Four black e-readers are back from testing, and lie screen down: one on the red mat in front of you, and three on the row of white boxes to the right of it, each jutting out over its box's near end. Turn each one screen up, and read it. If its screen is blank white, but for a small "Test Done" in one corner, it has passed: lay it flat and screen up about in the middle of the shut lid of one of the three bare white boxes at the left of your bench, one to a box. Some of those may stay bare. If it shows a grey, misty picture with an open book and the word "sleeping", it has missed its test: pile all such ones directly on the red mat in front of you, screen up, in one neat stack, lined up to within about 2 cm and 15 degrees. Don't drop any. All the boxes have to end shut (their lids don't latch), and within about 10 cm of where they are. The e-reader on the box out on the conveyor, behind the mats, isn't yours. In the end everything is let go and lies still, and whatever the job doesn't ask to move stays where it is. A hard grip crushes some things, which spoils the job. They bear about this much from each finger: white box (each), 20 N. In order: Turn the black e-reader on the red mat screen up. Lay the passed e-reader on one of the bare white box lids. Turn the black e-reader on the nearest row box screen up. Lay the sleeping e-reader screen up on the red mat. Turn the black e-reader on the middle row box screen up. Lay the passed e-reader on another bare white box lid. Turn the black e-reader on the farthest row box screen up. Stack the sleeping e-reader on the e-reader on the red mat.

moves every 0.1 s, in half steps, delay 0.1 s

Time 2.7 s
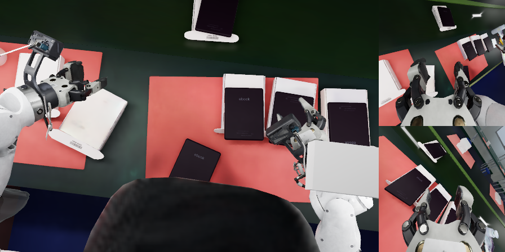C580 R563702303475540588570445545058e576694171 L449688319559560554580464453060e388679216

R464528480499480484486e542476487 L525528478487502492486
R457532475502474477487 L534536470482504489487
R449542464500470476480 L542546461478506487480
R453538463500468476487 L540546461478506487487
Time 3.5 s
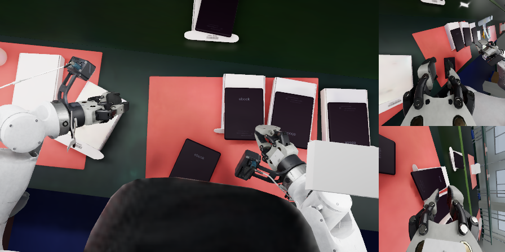C580 R546715291456548576527427562016e594682167 L464703305571563532570441460017e391681213

R465528457505466479488 L539542455477506494486
R464526455505464481494 L539544455477506494491
R466526455507464481500 L541542455477506494500
R468526457507464481500 L539542455477506496500e499500506
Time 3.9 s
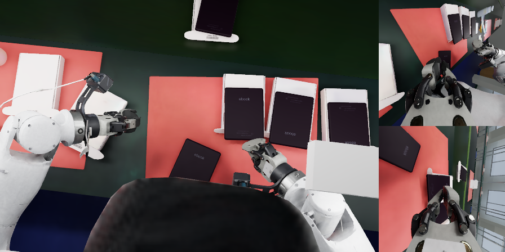C580 R539719282446552566501422562000e604675169 L471712296575564519566432468000e392683213

R468526455505464483500 L539540455477506498500e496498511
R469522459508464485500 L535544456478506500500
R469524459510464484500 L537542455478504500500
R469524459510464484500 L539542455478504500500
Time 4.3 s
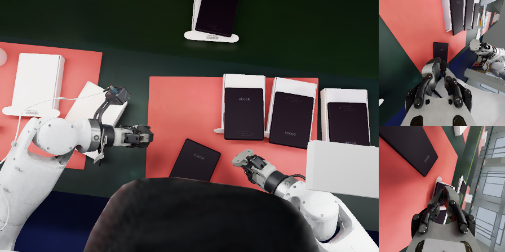C580 R533724274437556554476420554000e611669174 L479720287576565506564427477000e393683214

R469526459510464484500 L537546457478506502500
R469526461512464486500 L534550460480506503500e507506517
R469532461512464486500 L527554469484504503500e507504515
R473534462510466486500 L518554477488502502500
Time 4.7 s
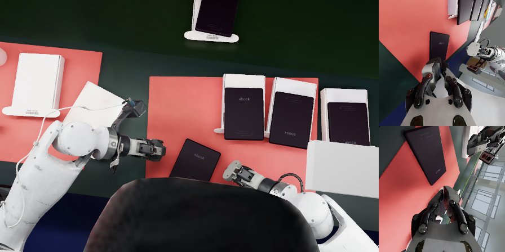C580 R527730266431559541455420539000e615667179 L486730278575565494564425486000e396686216

R482522477507478493500 L512536488494500501500
R492524491504490497500 L507526495
R497532494e505502519 L504522499498500500500
R495532495500496498500e506502521 L504522497
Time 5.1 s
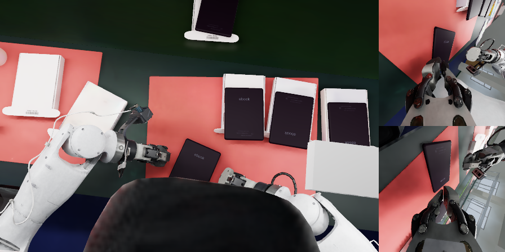C580 R524734262428561534446421528000e615668181 L488736276575566491565425488000e398687216

R499528496 L502518500
R498520500502498500500 L502514500e497498507
R498516498502498500500 L502512500e497498509
R497514496e507498515 L500510500
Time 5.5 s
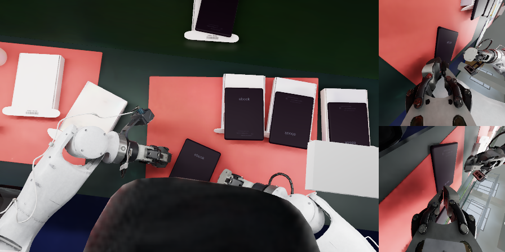C580 R523740261428561533445421527000e616669184 L489740275575565490564424489000e398687217

R498512498e507496519 L500510500
R500512498500498498500 L500510500498502500500
R500512498502498500500 L500508500
R500510500 L502506502
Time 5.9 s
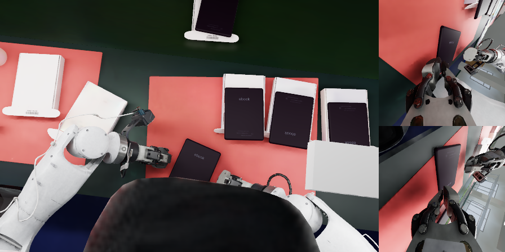C580 R523743260428561533444421526000e616669186 L488742275575566489565425489000e398687217

R498506498
Re504496512
Re506496511
hold
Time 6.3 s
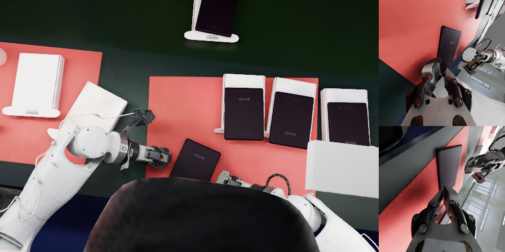C580 R523744260428561533445421526000e616669187 L489743275575566488565424489000e399687218

hold
hold
hold
R498504500 L500502500
R496508501 L500506498
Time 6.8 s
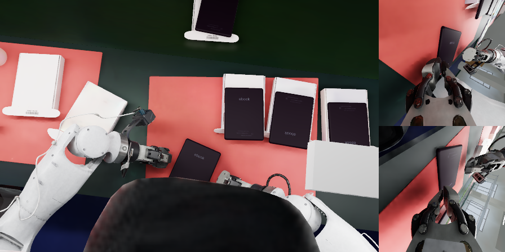C580 R523744260428561533444421525000e616669187 L489743275575566489565424489000e399687218

R494510503 L501508496
R492510501 L501510496
R494510501e503502518 L501510496
R496512501e505500519 L499510496
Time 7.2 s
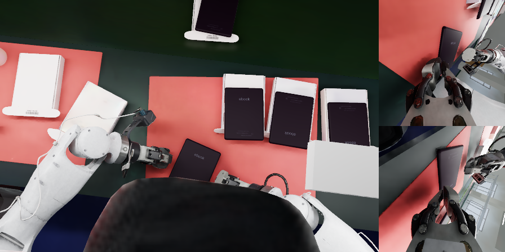C580 R521745260428561533445421525000e615671188 L489744275575566489565424489000e399687218

R500512502 L501510496
R500512500 L502510498
R498512500 L502510498
R500512500 L500512498
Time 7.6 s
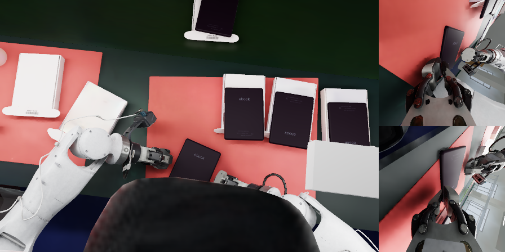C580 R521747260428561533444421525000e616671190 L489746274575566489565424489000e400688217

R500508500e505498515 L500508500
R500508500e505496517 L500506500
R502510502 L500506500
R504510501 L500508500
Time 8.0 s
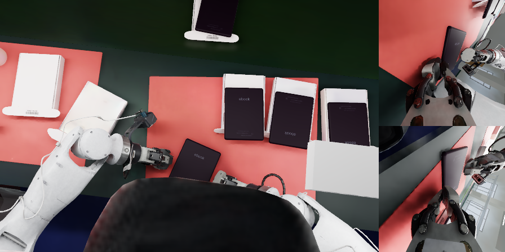C580 R521749261428561533445421525000e616671191 L489748274575566489565424489000e400688218

R500508500 L500508500
R500506500 L500506500
R500506500 L500506500
R500508500e505496515 L500506500
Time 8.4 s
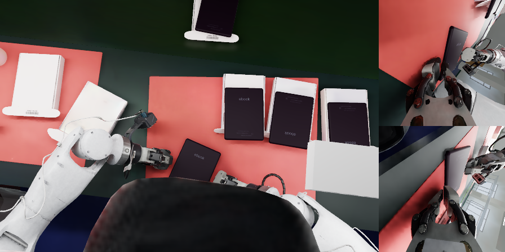C580 R521750261428561533445421526000e616671192 L489749274575566489565424489000e400688218

R500508500e505496515 L500506500
R504508499 L500506500
R504510501 L500506500
R504512499 L500506500
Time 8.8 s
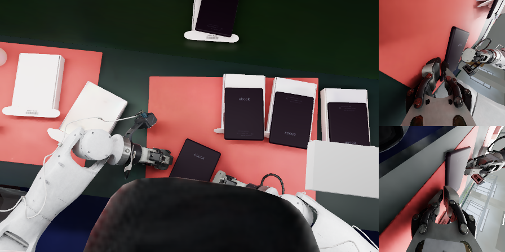C580 R520751261427560533445420525000e616671193 L489750274575565489565424489000e401688218

R500500500500500500500 L500500500
hold
R502500500 L500498500
hold
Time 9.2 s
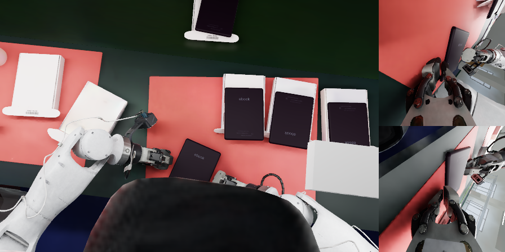C580 R520751261427560533445420525000e616671193 L489750274575565488564424489000e401688218

R502498500
R500496500 L500496498
R496498503 L504498497
R493500505 L507500495
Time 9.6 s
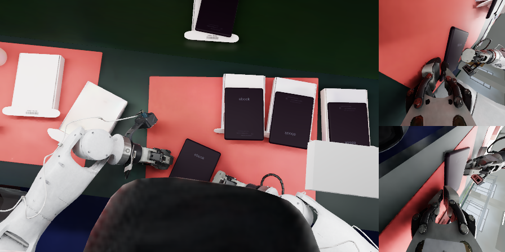C580 R520751260427560533445420525000e616671193 L490750274575565489565424489000e401689218

R491500506 L509502494
R490502504 L511500494
R492504503e500502514 L509500494
R492502503e501500516 L507500495
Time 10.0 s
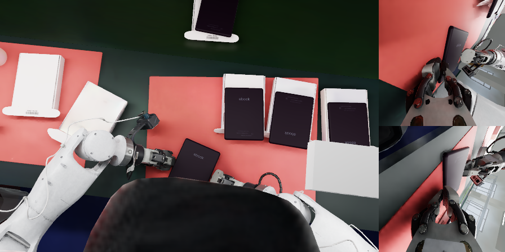C580 R519751261427560533445420525000e615672194 L491750274574566489565425489000e401689217

R494500503 L507500495
R494500503 L507500495
R494498503 L507500495
R494498503 L507500495
